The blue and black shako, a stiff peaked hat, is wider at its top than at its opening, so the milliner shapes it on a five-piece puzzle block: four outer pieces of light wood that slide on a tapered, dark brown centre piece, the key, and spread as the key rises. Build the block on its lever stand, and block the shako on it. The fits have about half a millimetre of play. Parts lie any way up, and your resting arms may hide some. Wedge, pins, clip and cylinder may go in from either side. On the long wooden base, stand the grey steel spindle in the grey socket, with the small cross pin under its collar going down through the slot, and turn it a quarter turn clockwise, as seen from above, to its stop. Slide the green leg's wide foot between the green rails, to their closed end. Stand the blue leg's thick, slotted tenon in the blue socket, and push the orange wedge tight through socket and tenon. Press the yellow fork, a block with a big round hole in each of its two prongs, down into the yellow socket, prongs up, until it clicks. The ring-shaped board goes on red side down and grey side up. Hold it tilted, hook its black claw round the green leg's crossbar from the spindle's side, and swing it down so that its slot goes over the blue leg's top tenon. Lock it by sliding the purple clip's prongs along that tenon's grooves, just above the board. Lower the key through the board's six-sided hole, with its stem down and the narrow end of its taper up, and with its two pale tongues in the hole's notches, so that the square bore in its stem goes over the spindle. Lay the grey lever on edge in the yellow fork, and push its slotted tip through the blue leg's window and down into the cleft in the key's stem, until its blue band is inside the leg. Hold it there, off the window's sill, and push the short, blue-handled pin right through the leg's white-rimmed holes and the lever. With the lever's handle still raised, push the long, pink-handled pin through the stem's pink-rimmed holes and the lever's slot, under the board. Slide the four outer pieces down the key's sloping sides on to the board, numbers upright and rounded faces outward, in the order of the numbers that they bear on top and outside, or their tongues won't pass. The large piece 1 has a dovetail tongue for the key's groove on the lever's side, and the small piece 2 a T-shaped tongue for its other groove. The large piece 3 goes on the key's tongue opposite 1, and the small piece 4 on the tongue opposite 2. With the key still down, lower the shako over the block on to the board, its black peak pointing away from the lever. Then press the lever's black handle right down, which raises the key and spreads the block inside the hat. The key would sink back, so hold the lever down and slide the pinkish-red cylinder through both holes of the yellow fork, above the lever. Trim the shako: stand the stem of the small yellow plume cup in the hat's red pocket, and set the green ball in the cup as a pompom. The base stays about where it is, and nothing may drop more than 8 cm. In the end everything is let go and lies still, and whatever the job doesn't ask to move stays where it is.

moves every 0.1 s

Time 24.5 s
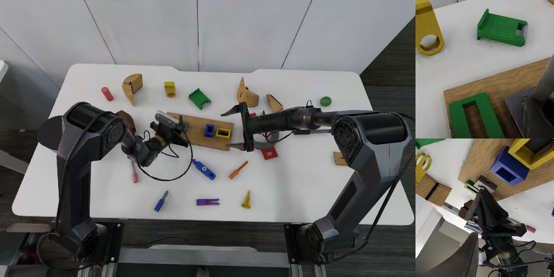C564 R518661335416553511518547413100 L477679350545549575585501448012

L500501500499522501490
L500501500500522501490
L501501500500522501490
L501501500500521501490
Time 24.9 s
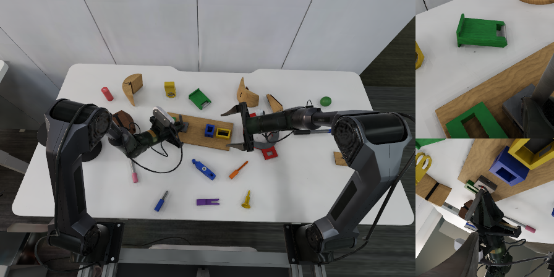C564 R518661335416553511518547413100 L477679350562549562570501429012

L501501500500520501490
L500501500500517502490
L500500500500515502490
L500500500500512501490
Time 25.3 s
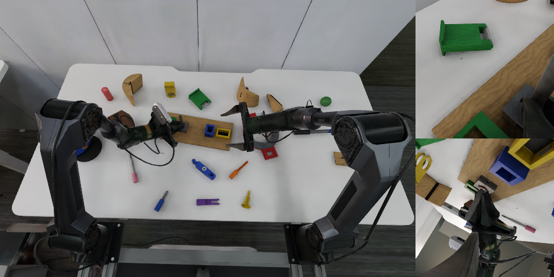C564 R518661335416553511518547413100 L477679350572549549556501417012

L500500500500510501490
L500500500500509501490
L500500500500508501490
L500500500500507501490
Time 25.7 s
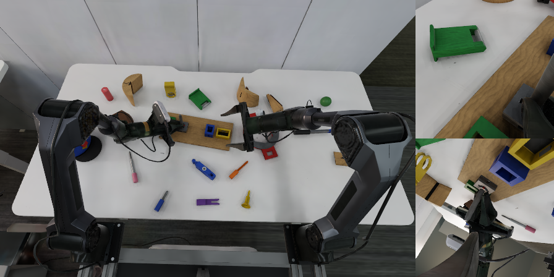C564 R518661335416553511518547413100 L477679350576549542548501412012

L500500500500507500490
L500500501500507500490
L500500500500507500490
L500500500500507500490
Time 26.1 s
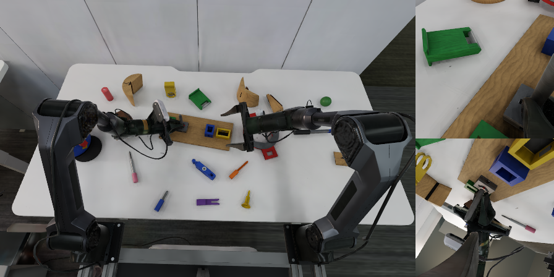C564 R518661335416553511518547413100 L477679350579549536541501409012

L500500500500507500490
L500500500500507500490
L500500500500507500490
L500500500500507500490
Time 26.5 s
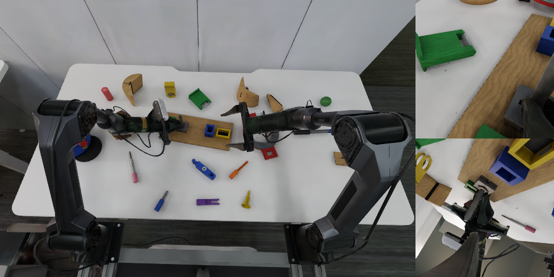C564 R518661335416553511518547413100 L477679350582549530534501406012

L500500500500507501490
L500500501501507501490
L500499501501506500490
L500499501502505500490
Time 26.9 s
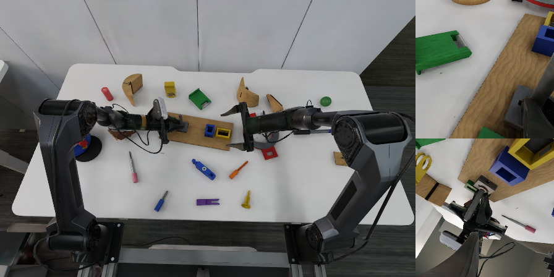C564 R518661335416553511518547413100 L477679350583549525529499404012

L500499501502503501490
L500499501502502501490
L500499501502502501490
hold
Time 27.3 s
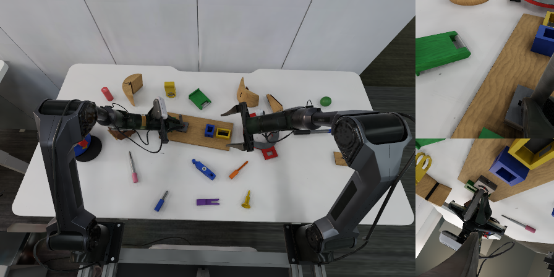C564 R518661335416553511518547413100 L477679350584549524528499404012

hold
hold
hold
hold
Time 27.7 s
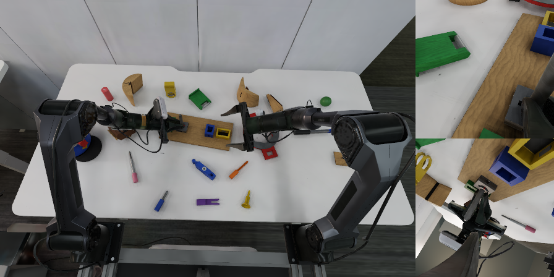C564 R518661335416553511518547413100 L477679350584550523527499404012

L500500501502501500514
L500500500502501500513
L500499500501500500510
L500501499497498499500
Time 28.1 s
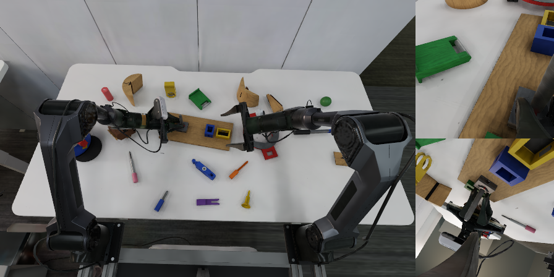C564 R518661335416553511518547413100 L477679351584549523525504403023

L500501499497498499500
L500501499497498499500
L500501499497498499500
hold
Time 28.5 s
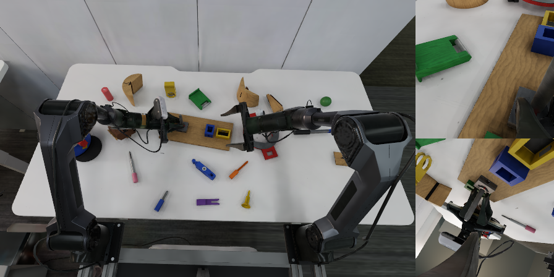C564 R518661335416553511518547413100 L477679351584549523525503403023

hold
hold
hold
hold
R501506500502499496500 L493496498
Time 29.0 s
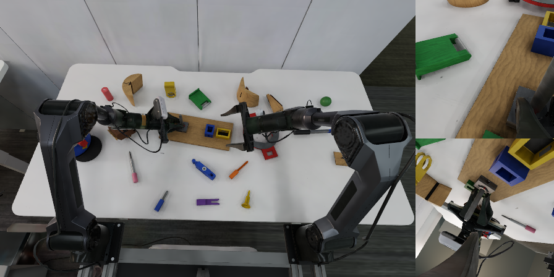C564 R518661335416553511518547414100 L477679350584549523526501404023

R503512499503498492500 L487491496501500500500
R505517499506497486500 L483489495
R506519499509495482500 L480486496
R507517500512495479500 L483488498
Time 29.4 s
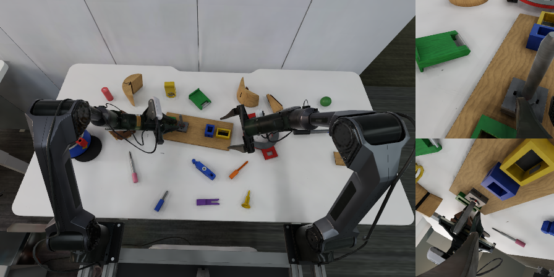C564 R519666334423563511528548417100 L472677349584549524527500404023

R509514501514496478500 L487490497
R511511503516496479500 L493493498
R512511503516497479500 L496494499
R514509505516496479500 L498495500
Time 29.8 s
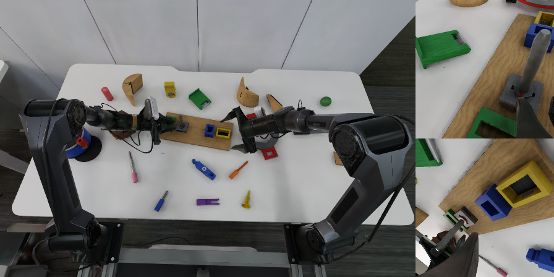C564 R522670335438576519543553427100 L470676348584549524527500404023

R515506508517496479500 L498495501
R516503511518496480484 L498495501
R516502513518496480484 L498495501
R516499515519495481492 L498496501
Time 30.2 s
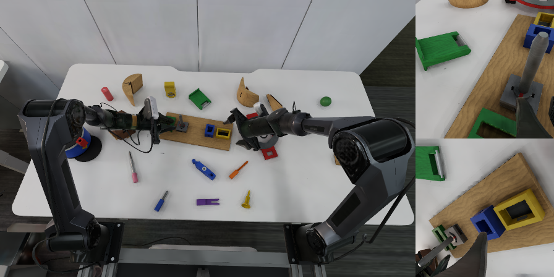C564 R526672338453583530557555439085 L470675348584549523526501404023

R515497517519494481500 L498498501
R514494519520494482500
R513492522521494483500
R510489523521493484500
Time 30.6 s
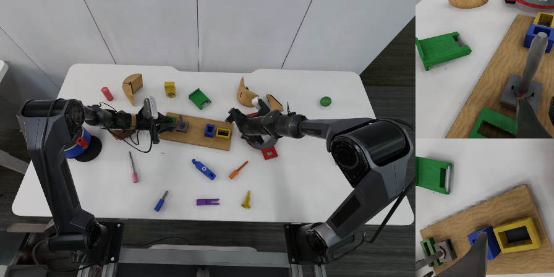C564 R529671344465583543572554455085 L470675348584549523526501403023

R508488524521493484500
R505486525521492485500
R503485527522492486500
R499484529523490487500
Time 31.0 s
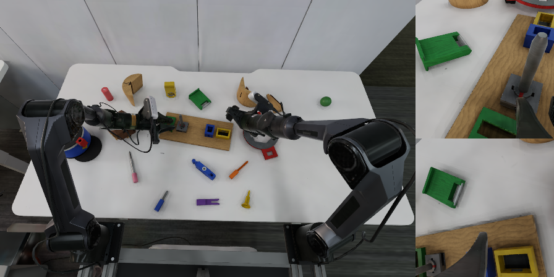C564 R531668350473578557583548473085 L470675348584549523526501403023

R495483530523490488500
R490482530522489489500
R487481530522488490500
R484482529522487490500
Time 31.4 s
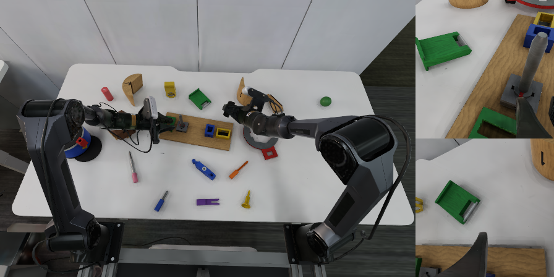C564 R528666359474568568591542493085 L470675348584549523526501403023

R481482528522486490500
R477482527522485491500
R474481526523484492500
R472483525522483493500
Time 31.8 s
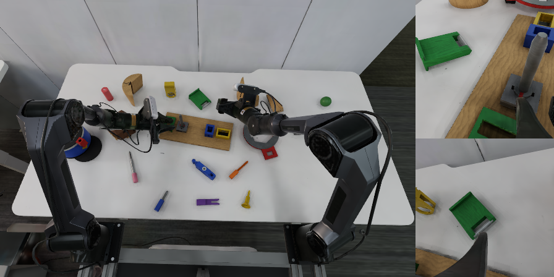C564 R522663367468557576594531516085 L470675348584549523526501403023

R470486523521483493500
R468492521519482494500
R468496519519482494500
R467503517517480495500
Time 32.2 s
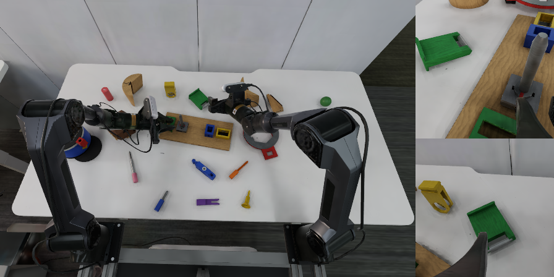C564 R514664372458548577591520537085 L470675348584549524526502403023

R467507516516480495500
R470512514514481495500
R476514512511484496500
R482511509508487498500
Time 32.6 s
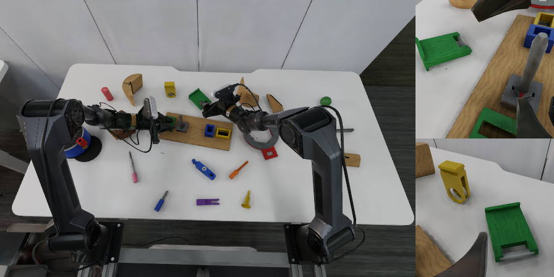C564 R504672376444543571580506559085 L470675348584549524526502403023

R487508508506490499500
R489505507505493500500
R491503506505494501500
R492502505505495501500
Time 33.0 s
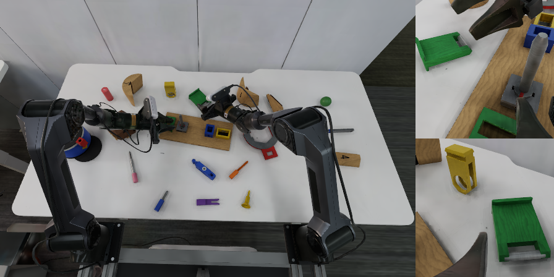C564 R502678378440543568576502565085 L470675348584549524526502403023

R493500505504496502500
R494498505504496502500
R494497505503497502500
R494498505503497502500
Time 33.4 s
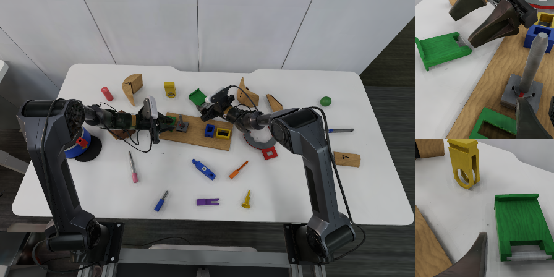C564 R500680379439543566573500568085 L470675348584549524526502403023

R495498505503498502500
R496496504502498502500
R497494503502499502500
R498492502502499502500
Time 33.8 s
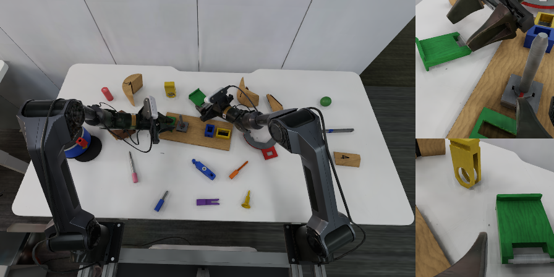C564 R500681379438543566573499569085 L470675348584549524526502403023

R498493502502499502500
R498493502502499502500
R499493502
R499494501
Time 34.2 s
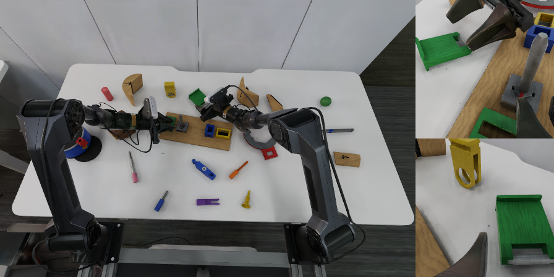C564 R500681379438542566572499569085 L470675348584549524526502403023

R499495501
R498495501
R499496501
R499498500
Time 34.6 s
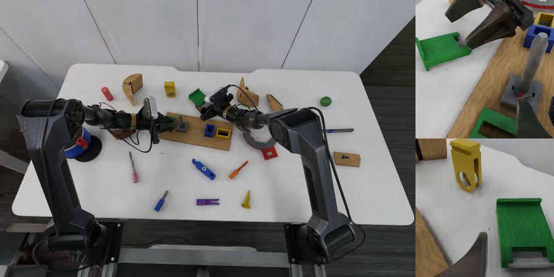C564 R499680380437541566572499569085 L470675348584549524526502403023

hold
hold
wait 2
R494503506
R487507512
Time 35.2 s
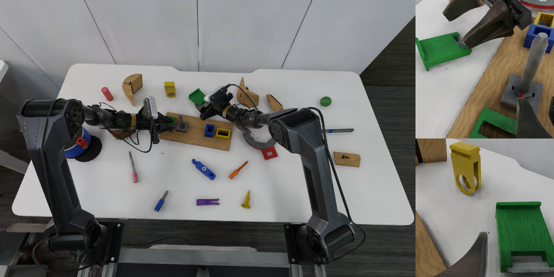C564 R499679381437539567572499569085 L470675348584549524526502403023

R484512517498501500500
R483517516497501499500
R486516508496500498500
R487517505497499498500
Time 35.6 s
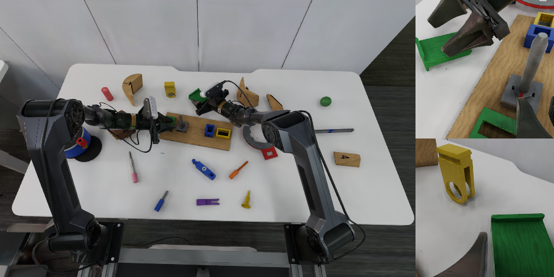C564 R495682388437539568573500568085 L470675348584549524526502403023

R488518504497499498500
R488518503497499498500
R491516500497499498500
R491512500
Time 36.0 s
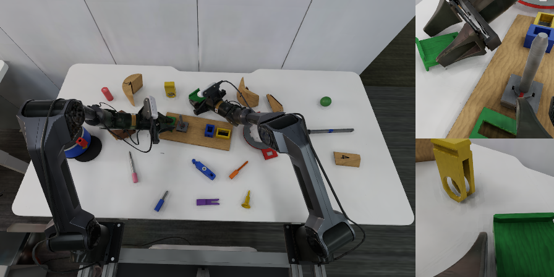C564 R492686390437540567573500568085 L470675348584549524526502403023

R491508502
R490507503
R491506502
R491505502499500499500
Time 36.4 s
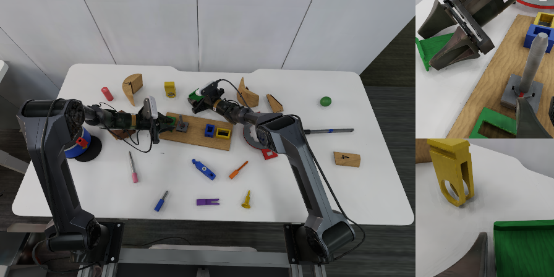C564 R491686392437540567573500568085 L470675348584549524526502403023

R492505501
R494505499
R495506497
R496506496498499499460
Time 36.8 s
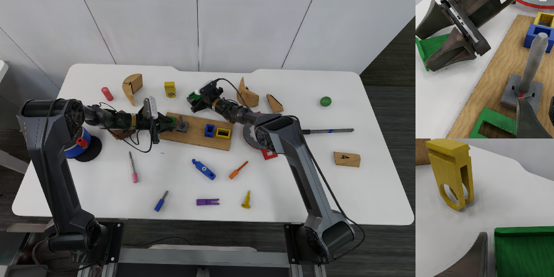C564 R490686393437540567573500568077 L470675348584549524526502403023

R496506496498499499460
R496506496499500499460
R498506497499500499460
R498506497499500499460
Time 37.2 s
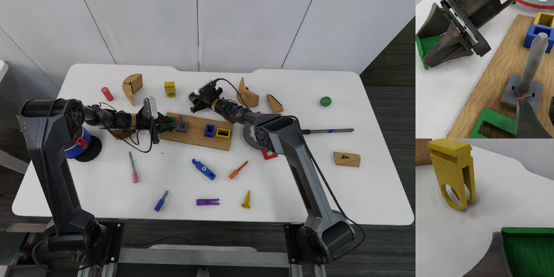C564 R489686393437540567573500569060 L470675348584549524526502403023

R498505497499500499460
R499505497
R499505498
R500505498
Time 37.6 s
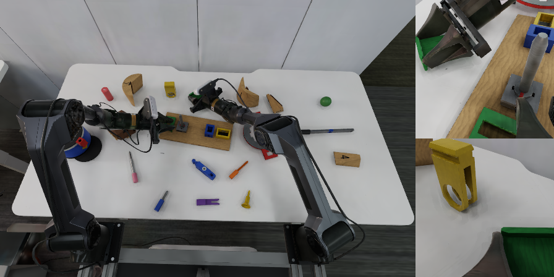C564 R489686392437540567573500568060 L470675348584549524526502403023

R500504498
R500504498
R500504498
R500504498
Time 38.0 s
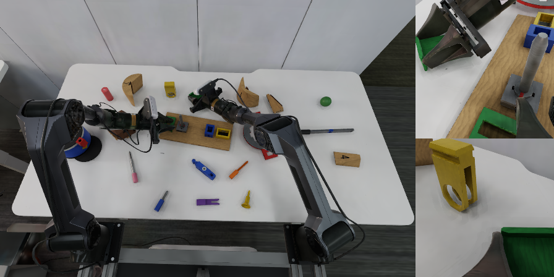C564 R489686392437540567573500568060 L470675348584549524526502403023

R500504499
R501504499
R501503499
R500503499
R500503499
R500503499
R501502499
R500502499
R500502499
R501502499
R501502499
R501502499
R500502499
R500502499
R500502499
hold
R500491500 L496495508501497502500
R500480501501499500490 L492490517503494504500
R501471504500501501490 L486485528505489505500
R502463508500503502490 L481482535506485506500
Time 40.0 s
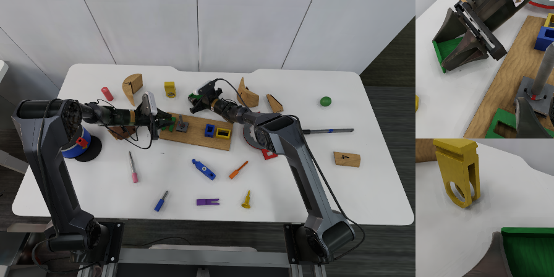C564 R489686391438543566573500568060 L468671353581551530531507405023

R502460511501504503490 L482485531504486505500
R505448521500509506490 L478481534505483505500
R507436530499515510490 L473477537506481506500
R506426532497518513490 L468476537506479506500
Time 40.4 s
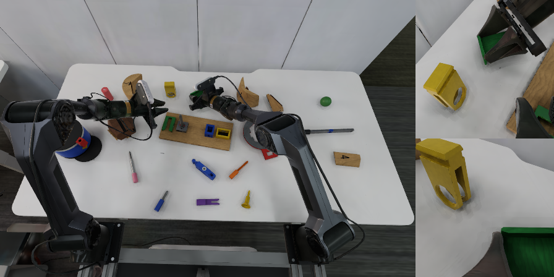C564 R491683393446551567579504561060 L461665363571553546545516412023

R503431528501513512490 L475483525503485504500
R501429524501512513490 L474485522503485504500
R500436521502510512490 L479489516502488503500
R499431517498513514490 L469483518504484505500
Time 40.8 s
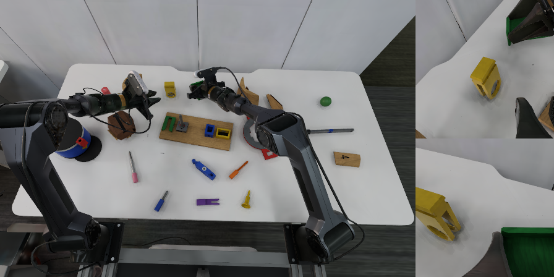C564 R491675396453554570586513549060 L454659370562553558556522420023

R498423514495515516490 L460478518506482506500
R498430513498511514490 L468484512504486505500
R495427507497510515490 L467485507504487506500
R495425502495511515490 L464485503504487507500
